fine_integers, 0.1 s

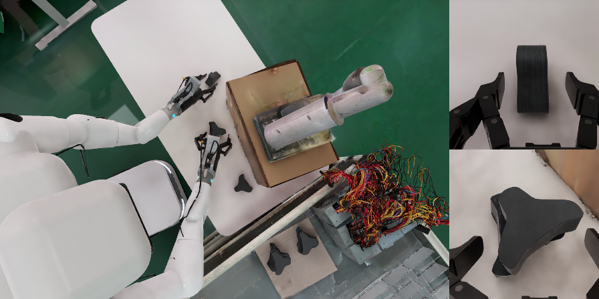R 430 135 35, 46 64 -61, 81 -58 0, 96. L 499 371 32, 81 36 -47, 41 -91 1, 62. Camera 390 -27 1220, 3 7 -100, 92 -40 0
42986,13453,3474,-22333,-11508,-10948,9612,49919,37067,3196,-24722,-5282,-14851,6239

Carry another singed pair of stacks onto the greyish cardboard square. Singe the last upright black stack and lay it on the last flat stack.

42992,14168,3097,-22322,-11498,-10938,5618,50245,37640,3190,-24664,-5355,-14816,2224
